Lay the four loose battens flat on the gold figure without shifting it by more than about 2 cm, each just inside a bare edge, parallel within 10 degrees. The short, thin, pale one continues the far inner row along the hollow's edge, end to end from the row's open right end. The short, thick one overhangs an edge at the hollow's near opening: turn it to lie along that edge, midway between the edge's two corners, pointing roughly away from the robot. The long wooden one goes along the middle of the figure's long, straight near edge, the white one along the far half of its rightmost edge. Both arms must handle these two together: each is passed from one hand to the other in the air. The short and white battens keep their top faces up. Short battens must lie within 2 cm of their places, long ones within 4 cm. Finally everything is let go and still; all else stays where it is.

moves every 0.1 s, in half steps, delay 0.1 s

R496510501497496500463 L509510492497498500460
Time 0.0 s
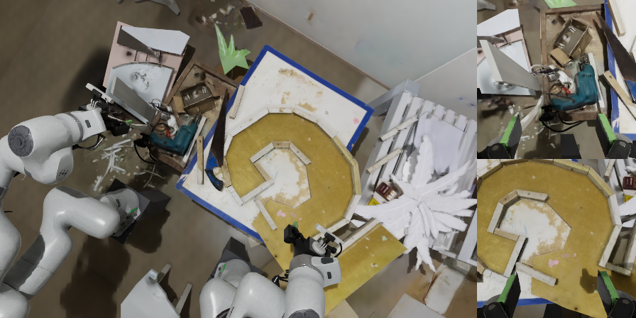C586 R556727211526588541584501446088e463682092 L399730307525588540585500447087e334682172

R492520500494490500463 L517520481496494501460
R484536501489482500463 L533538465491490503460
R479548501483474500478 L548552451489486503471
R480546502483474500494 L549550450489488503487
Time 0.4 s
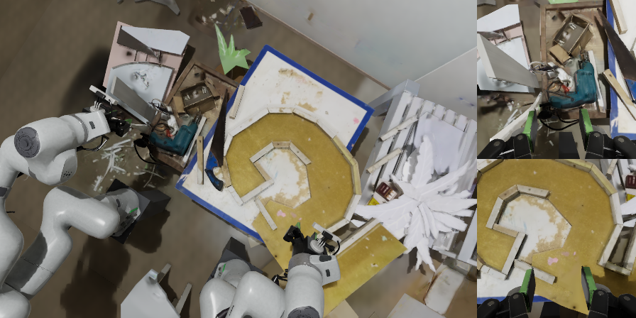C586 R554731210523589539587499451050e464682092 L402734305522590538587500450046e335682172

R480548502482474501500 L550552446487486501493
R480550502480472500500 L552554444487486501500
R479554501480470500500 L555558439487484501500
R484542501483476500500 L545546451489488500500
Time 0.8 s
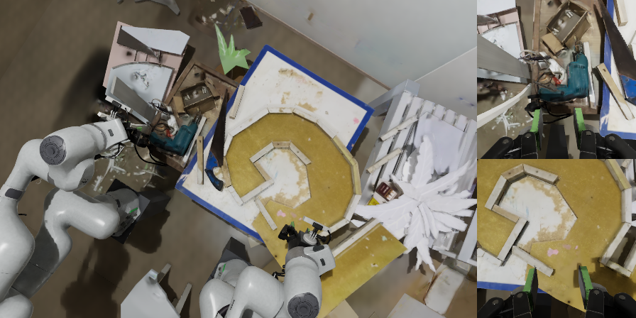C586 R551739211518593533593496463050e468680092 L409742297518592534590499456039e336682172

R486542500483474500500 L545548451489488500500
R484544498482472498500 L549550450487486501500
R482550498479470498500 L555558444484484501500
R486542500484476498500 L547548454487488501500
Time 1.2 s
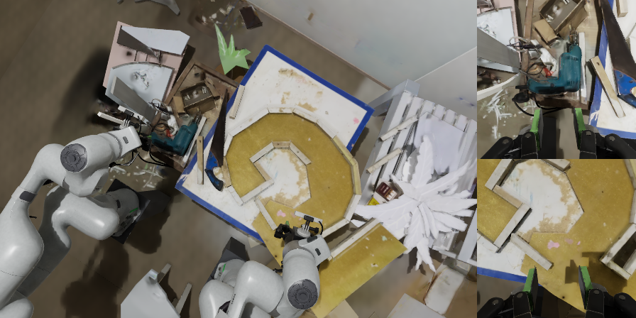C586 R548746211514595528597493475050e471677093 L415750290514594530593498462039e336681172

R484544501483476500500 L547550454487488501500
R484546501482474498500 L550552451487486501500
R483552500480470497500 L558558444487484501500
R486542500484474498500 L549548456490486501500
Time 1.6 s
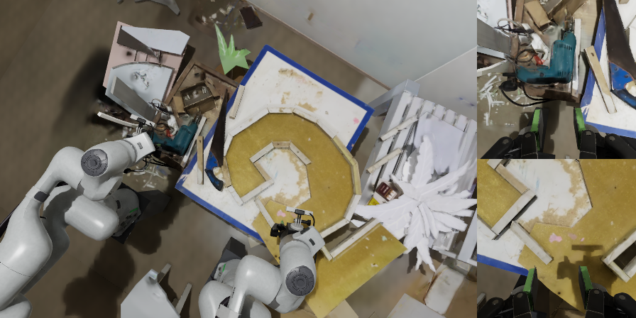C586 R545753211511597521599492487050e475674095 L421757283510596525595498469039e338678175

R484544501484474498500 L550550457489486500500
R486546503482472498500 L553554454489486500500
R484552501482470498500 L559560449487484498500
R489542503484476498500 L550550457490488498500
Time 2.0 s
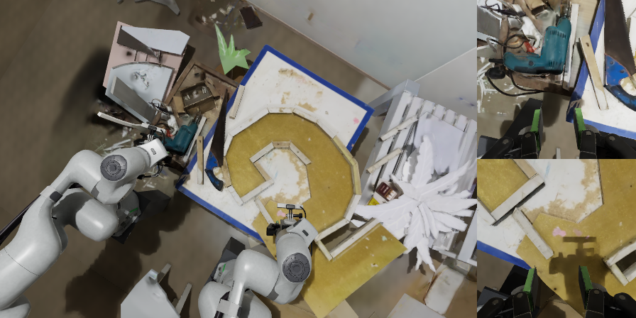C586 R541760211508599514600492500050e479671098 L427765276507598521597498475039e341674179

R487544504484476498500 L552552456489488500500
R489546505484472498500 L555552453489486500500
R486552505483470497500 L562558446486484500500e554460542
R490544507486474497500 L556546454489486500500
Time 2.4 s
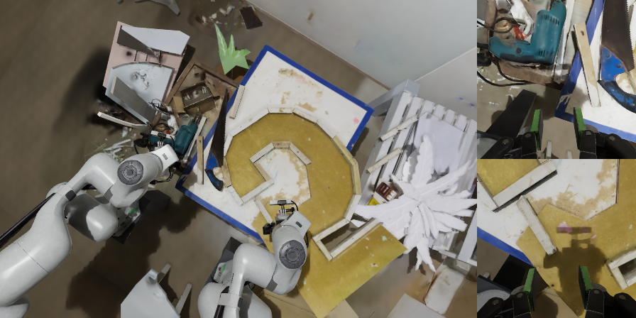C586 R538766210506600507599493513050e483668103 L433773269505599516598498482039e345670183

R489546505484474498500 L559546454487486501500
R487548507483472497500 L562546454486484500500
R484554507483470497500 L566552450484484501500
R489544508486474497500 L557544459486486500500
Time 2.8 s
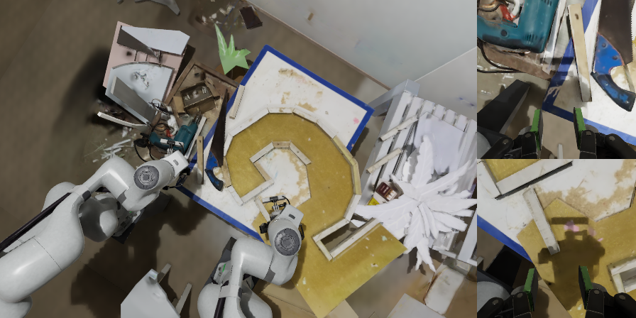C586 R536773210506600499597495525050e487664109 L439780262502599512599499488039e351665189

R487550507483474497500 L556552460486486500500
R487556507483472497500 L556558460486486500500
R484562507482468495500e537474573 L559568457486484500500
R490552507486474497500 L550554466489488500500
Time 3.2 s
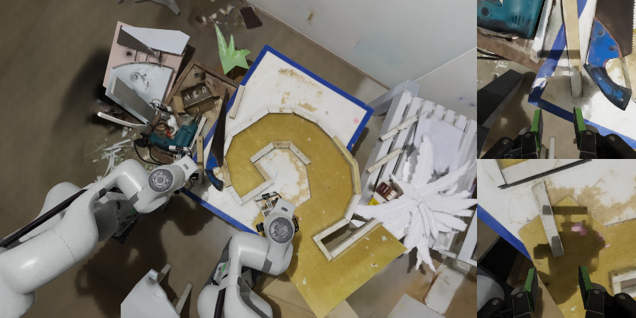C586 R533781210506599492593497537050e491661117 L445789256501600507600500494039e360661197

R487564507486476497500 L546562470489488500500
R490574507486476500500 L541570474489490500500
R491584506486476500500 L539578477490490498500
R493576504487478498500 L534568481492492500500
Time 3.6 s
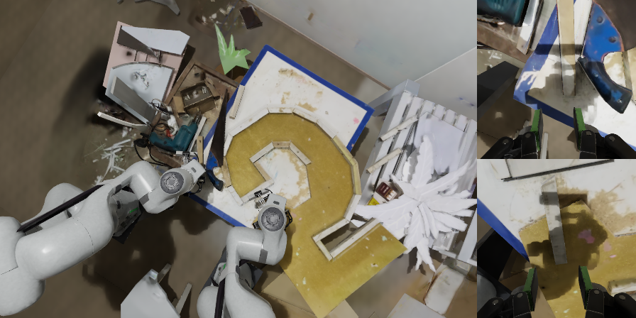C586 R530791211508599486588500547050e495658127 L449798251500600503600500498039e369659206

R497570503490484498500 L527564488493494501500
R499560504493488498500 L523554495494496500500
R501552504496490499500 L520548498
R503542506499492499500 L517542500
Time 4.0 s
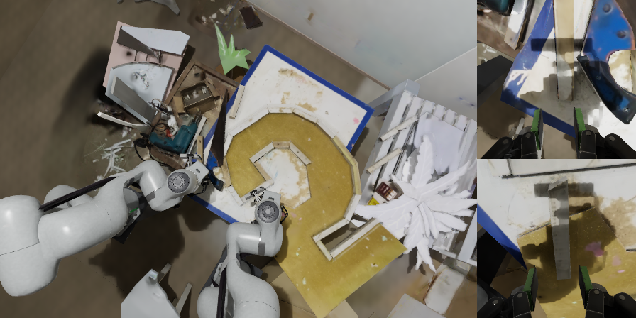C586 R529801211508598482586502551050e498656139 L451807250500600501600500501039e378658217

R503536506499492499500 L516534499
R503528506500494497500 L516526499
R503524506 L516522499
R504520504 L514520500
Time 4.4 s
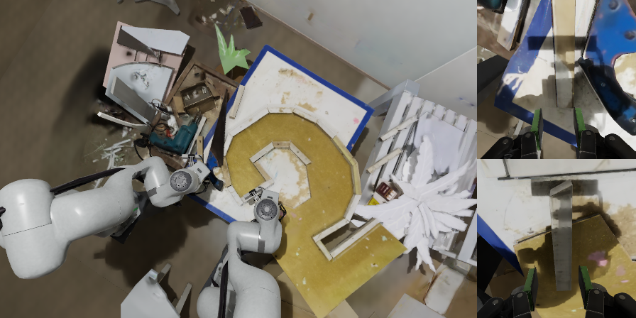C586 R529806211508598482585503553050e500656145 L451812249499600500600501501039e382658226

R504520504 L513518499
R504520504 L513520499
R504518504 L511516500
R506512503 L511510500
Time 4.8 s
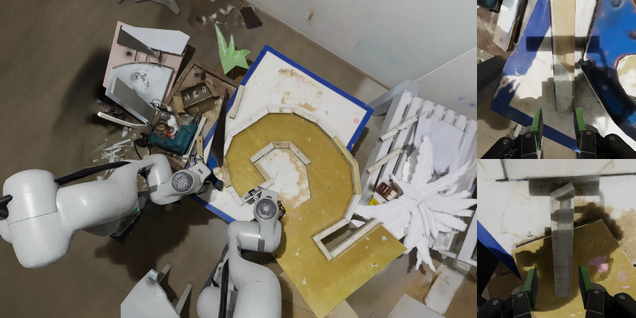C586 R529808211508598482584503554050e500656148 L452815249499600500600501501039e384659230

R506508503 L511504503
R506504503 L510502507
R507502504 L510500507
R507502504 L508500509
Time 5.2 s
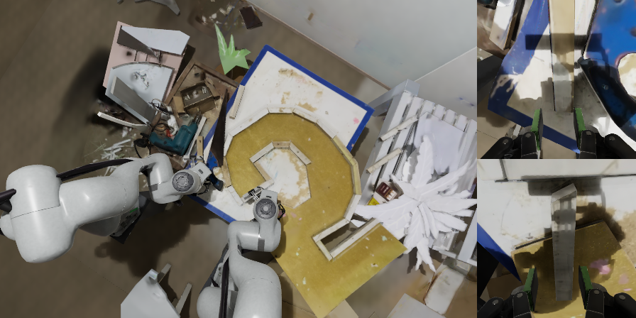C586 R529809211509598482584503554050e501657149 L452815249499600500600501501039e385659233

R506502503 L507500504
R504502501 L504502501
hold
hold
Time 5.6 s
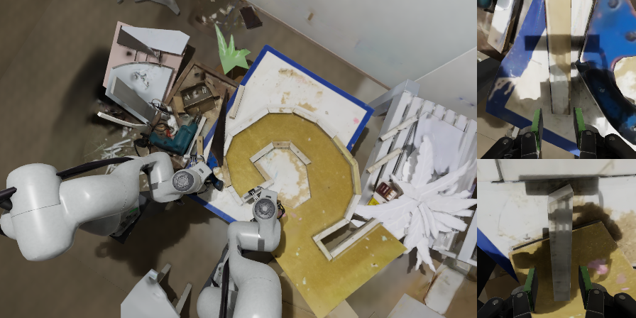C586 R529809211510598482584502554050e501657150 L453815249500600500600500501039e385659234

hold
hold
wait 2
R500506500 L500506503
R500512503 L500516503
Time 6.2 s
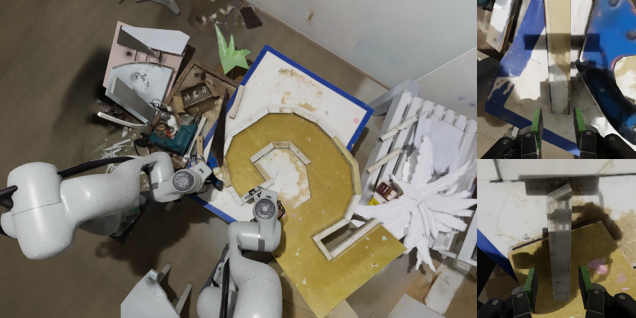C586 R530809211510598482584502554050e501657150 L453816249500600500600500501039e385660235

R499524504 L501524501
R499532504 L503530494
R500528503 L506526489
R500528503 L506524486
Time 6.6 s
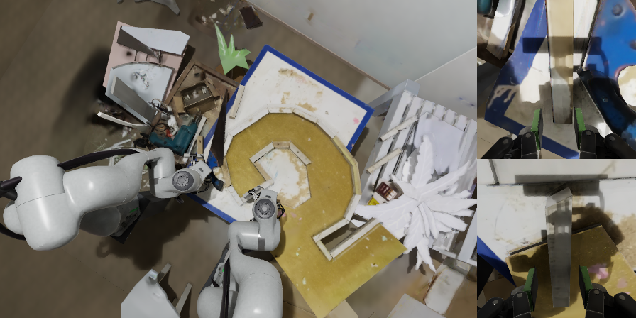C586 R529813212510598483584501554050e502657154 L452819251500600501600500501039e387661240

R503522506 L506518489
R501520507 L506516492
R503516506 L504512493
R503514506 L506514494
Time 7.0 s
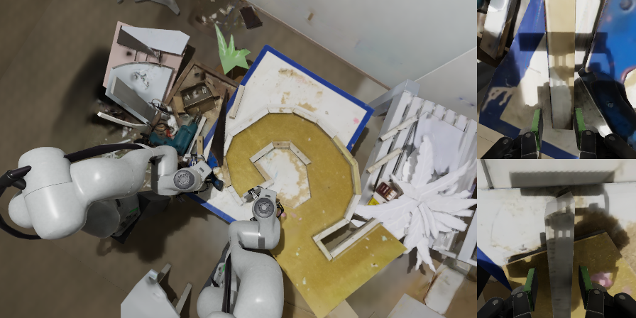C586 R529816212510598482584502554050e503658158 L452822250500600500600500501039e389663245

R503512506 L506516494
R503510506 L506514494
R501506504 L506510492
R501504504 L506504492
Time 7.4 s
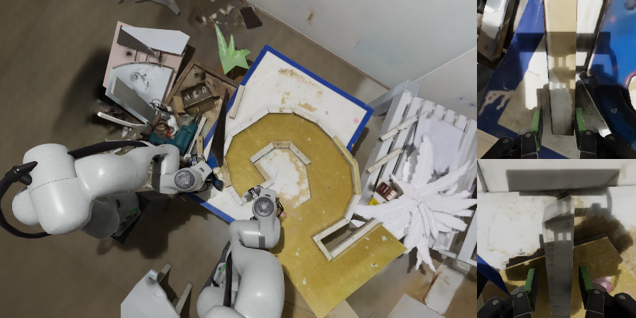C586 R529818212510598482584502554050e504659160 L453824250500600500600500502039e391664247

L506500494
L504498496
L504498496
L504498496
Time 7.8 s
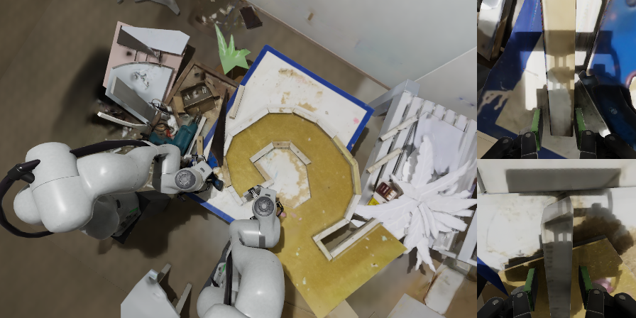C586 R529818213510598482584502554050e504659161 L453824250500600499600500501039e392664247

hold
hold
hold
hold
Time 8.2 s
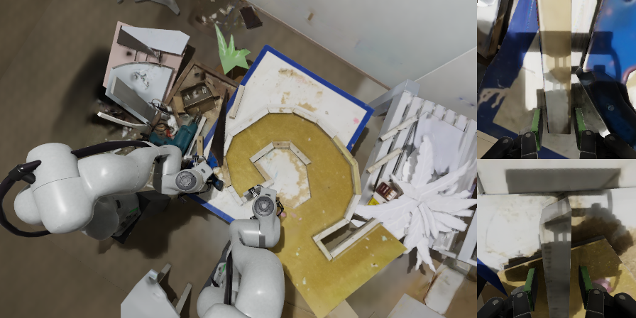C586 R530818213510598482584502554050e504659161 L454824249500600499600500501039e392665247

hold
hold
R499500499500500500460 L499500501501500501460
R499500499500500500460 L499500501501500501460
R499500499500500500460 L499498501501500501461
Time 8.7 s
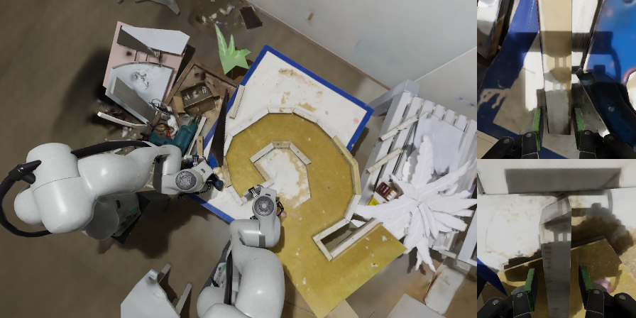C586 R530818213510598482584502554043e504659161 L454824250500600500600500501033e392665247

R499500499500500500466 L497498500501500501472
R499500499500500500475 L497500500501500501473
R499500499500500500475 L497500500501500501473
R499500499500500500475
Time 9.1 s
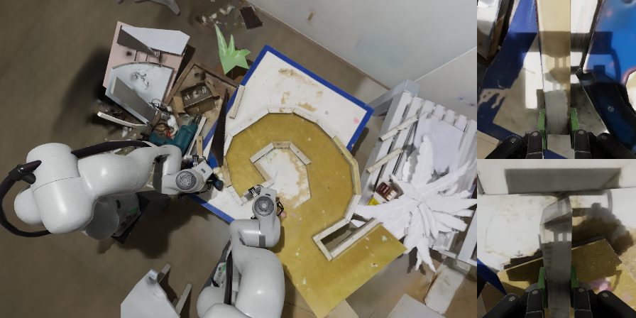C586 R530818213510598482584501554026e504659161 L454824250500600500600500501027e392664247

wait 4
R499484499 L497486500
R499470499 L497472500
R499450499 L496454501
R499428499 L493438507
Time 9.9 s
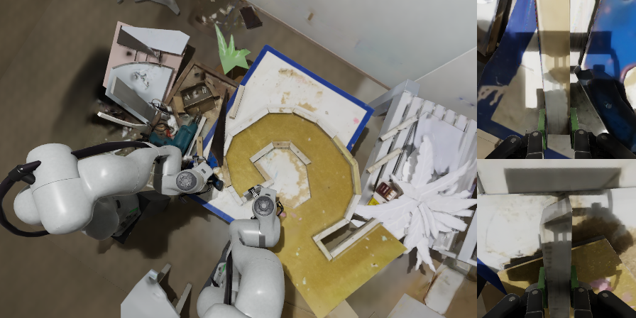C586 R530817213510598481584502554026e503658159 L455823248500600498600500503027e391663244

R499424501501504501490 L486416514
R496426501501508501490 L478402518507504502490
R492442500503508503490 L473414521510504502490e434470322
R487460498501512504490 L470410524513508502490
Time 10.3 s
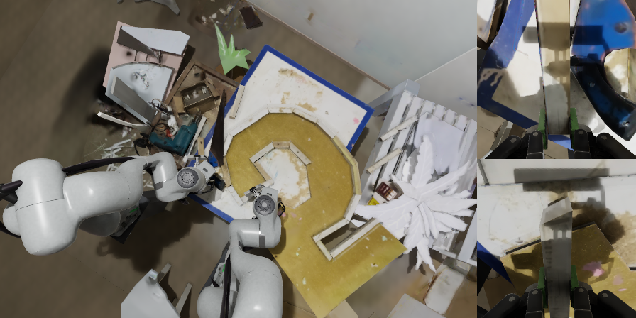C586 R531809213512597480585500552026e502657153 L457812247501600495600500503027e384660231

R484472498503518506490 L471406522513512502490
R484480498503516506490 L477424517508512500490
R484482498501518504490 L487438515506522500490
R486482497503522503490 L493452515501530499490
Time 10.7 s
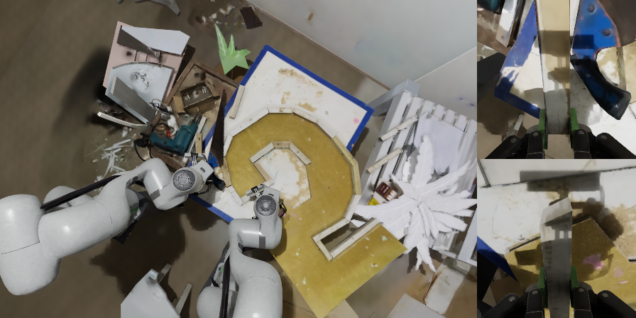C586 R531808212510597480589500547026e501657150 L455800250499600501600501498027e377658214

R487480498503528503490 L500464514499538499490
R486480500503534503490 L505470514496544499490
R487480498503542503490 L511476514496550499490
R487480498503548503490 L512478516496554499490
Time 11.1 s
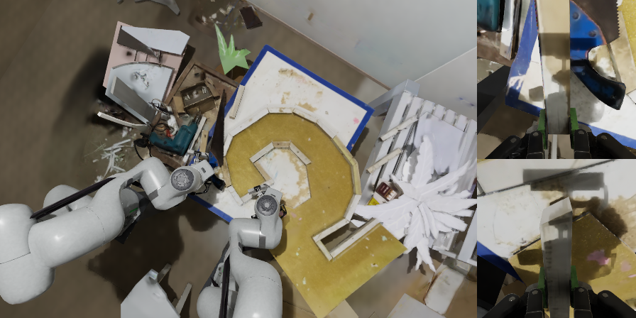C586 R530808212508597479595499532026e501657150 L456797253500600501598501478027e374658210

R489480500503552503490 L514484517497558500490
R489480500503554503490 L514488520499560501490
R489482500503554503490 L514492520497560503490
R487482501503554503490 L517498517494560503490
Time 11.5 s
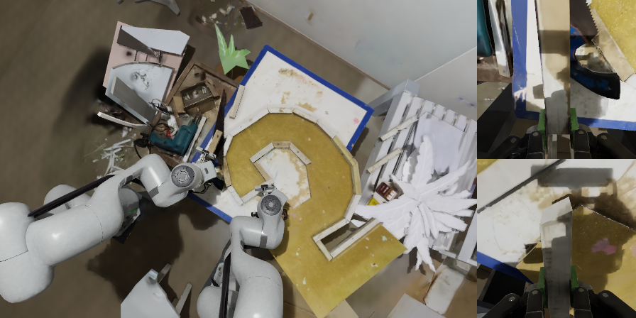C586 R530808211504598479600497506026e501657150 L457794256500600503588501452026e374658212

R486484500503554503490 L519502517494560503490
R486484500503556503490 L519506517494560503490
R486484500503556503490 L521506516494560503490
R487486501503556503490 L522506517493560501490
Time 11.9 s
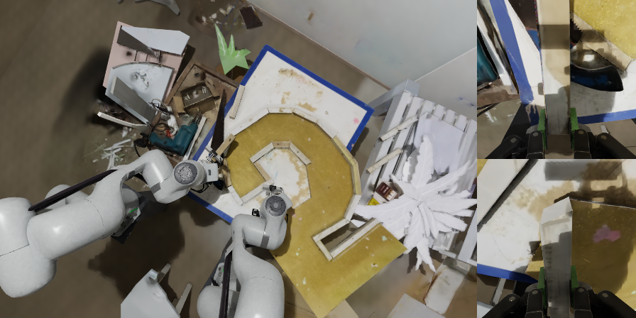C586 R530808211500598479598496479026e501657150 L459793259500600503571502430026e375657215

R487486501503554503490 L522506517493560501490
R484488501503554503490 L524506519493560501490
R484490501504554504490 L524506519494562503490
R484492501504554504490 L522506517494562503490
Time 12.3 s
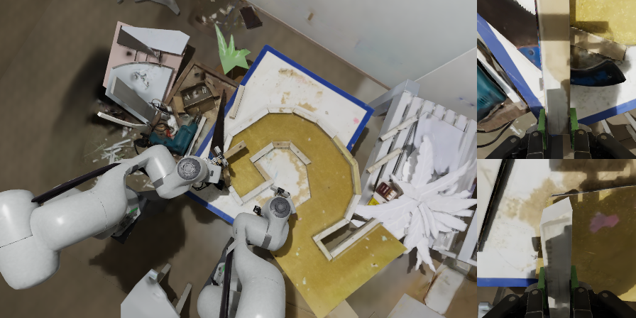C586 R530808211496598480588494453026e501657150 L462793262500600502548502412026e377657219

R486510500504540504490 L521506516494558503490
R486524500504526504490 L520506514494550503490
R486534500504516504490 L515506513494544503490
R487532501504510504490 L511504509494532503490
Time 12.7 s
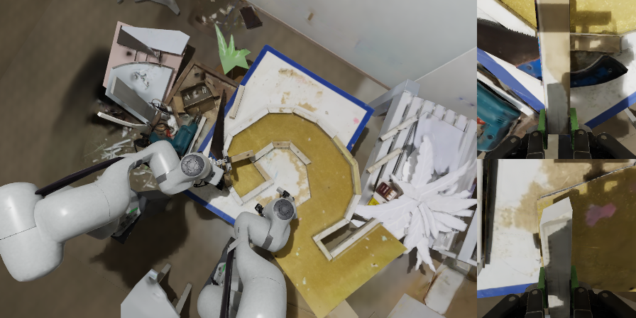C586 R529810210493598482580495440026e502657152 L464794264500600502525502403026e379657223

R489530503501508504490 L511504509494534503490
R489526503501506504490 L511504512496536501490
R489522505504504504490 L513504513496538501490
R490516507504504504490 L510504510496528501490
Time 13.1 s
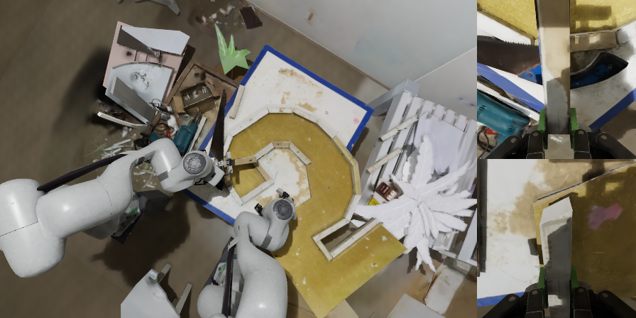C586 R529814210493598481579494439026e503658156 L466794266500600502510502401026e379658225

R490514507504504504490 L511506509494528503490
R490516507504502504490 L513506510494530503490
R490516507504502504490 L511506512494530503490
R489512505503502506490 L510506510494528503490
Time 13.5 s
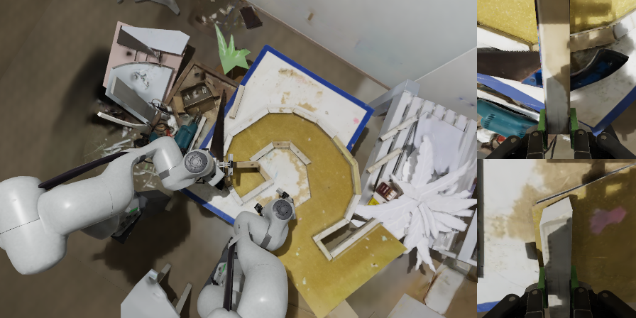C586 R529816210493598482578494438026e504658159 L467794267500600502499502400026e380658227

R489508505503502506490 L508506509496524501490
R490502507 L506504506496518501490
R491500508504500504490 L504504504496514501490
R493498510504500504490 L504504504496510501490
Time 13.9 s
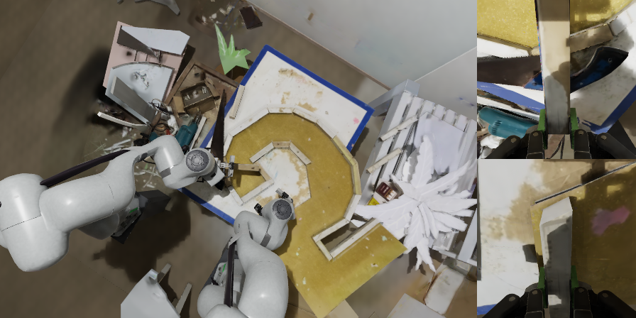C586 R529817209492598481578494438026e504659160 L467794267500600502492502400026e381658228

R493498510504500504490 L504504504496508501490
R491498508 L504504504496508501490
R494498506 L501504504496506501490
R496498504 L501504504
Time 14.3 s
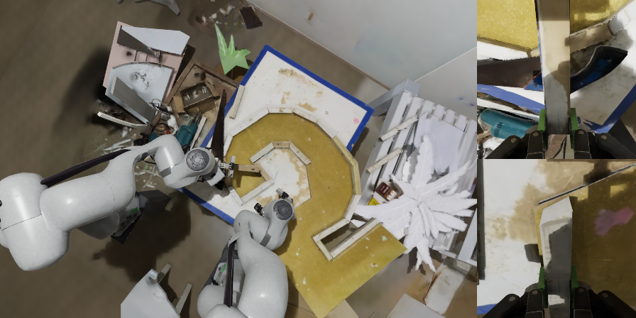C586 R528817210491598483578496437026e504659160 L468794268500600501489501401026e381658229

hold
hold
hold
hold
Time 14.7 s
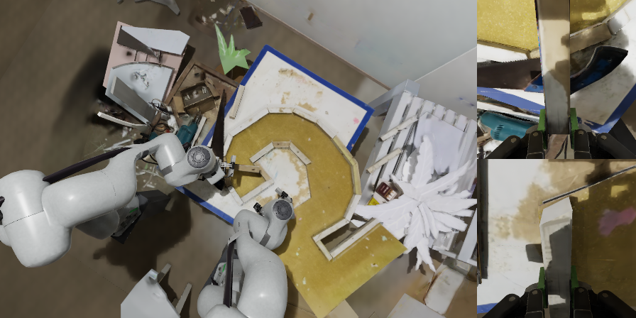C586 R528817210491598483578497438026e504659160 L468795268500600500488500401026e382658230

hold
hold
hold
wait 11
R500498500500500500537
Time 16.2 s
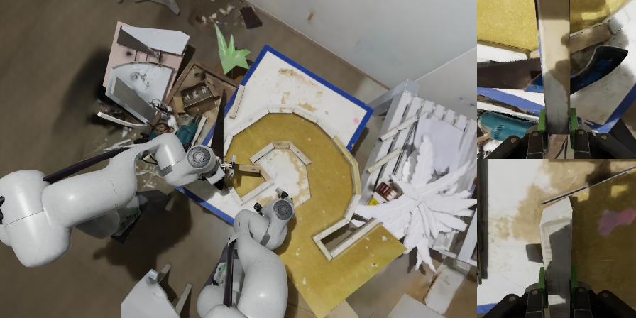C586 R528817211491598483578497438026e504659160 L468795268499600500488500401026e382658230

R500498500500500500537
R500486500500500500537
R500472500500500500529
R499456499500502500516
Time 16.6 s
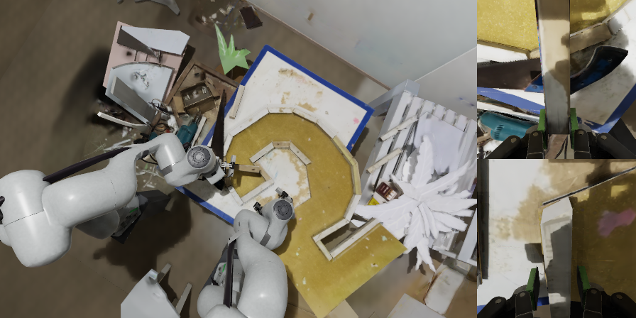C586 R528817211491598483578497438053e504658159 L468795268500600500488500401026e382658230

R499444496500504500500
R500424494499516501500
R502406493499526501500
R502380493497540503500
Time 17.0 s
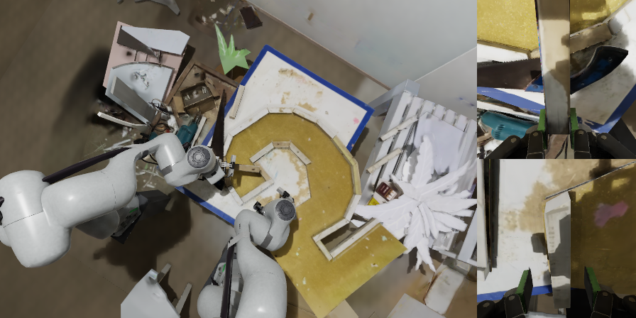C586 R527808211488598483575498434062e501657149 L468794268500600500488500401026e382658230

R503360494499548504500
R501358510499554504500
R501366524501556504500
R501400547500554503500
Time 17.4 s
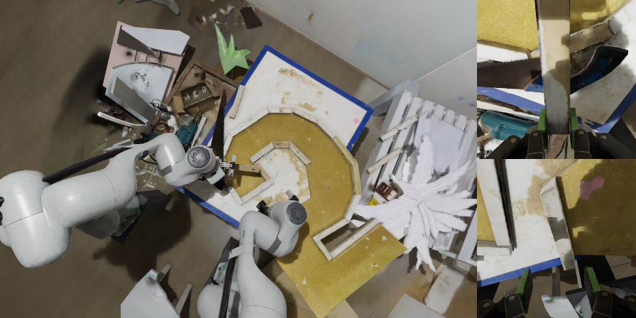C586 R527788213480597487558501418062e497657135 L468794268500600500488500401026e382658230

R500432564497550503500
R502460568494544503500
R500478578491540503500
R501488588489538503500
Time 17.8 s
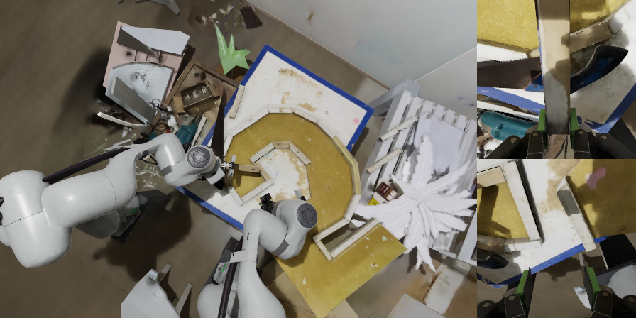C586 R526776223476597495538505408062e495657131 L468794268499600500488500401026e382658230

R501494596487538504500
R503502575487528504500
R503504578487530504500
R503502584487532504500
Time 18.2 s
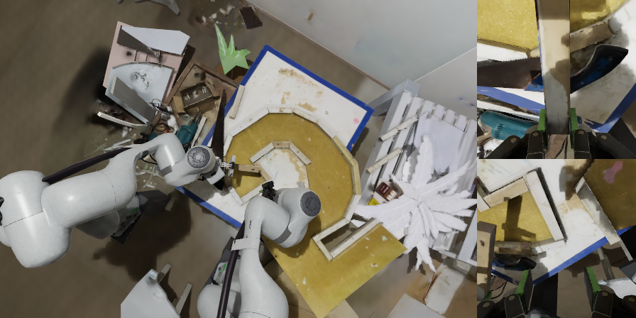C586 R525773234473596498524505403062e497656139 L468794268499600500488500401026e382658230

R500496595490536504500
R502500574490528504500
R500504578490530504500
R500506583490532504500
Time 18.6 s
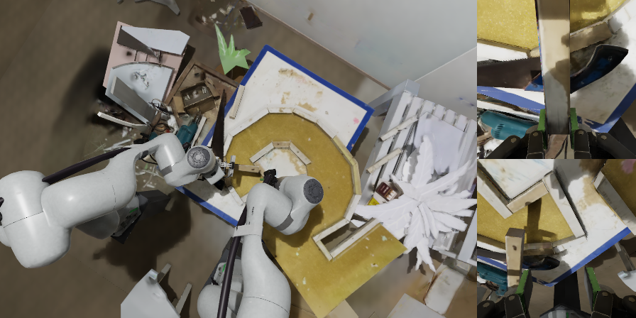C586 R524771246470595501510504401062e499656146 L468794268499600500488500401026e382658229

R497504595490536504500
R499508576491528503500
R488536565490524501500
R476564556491520503500
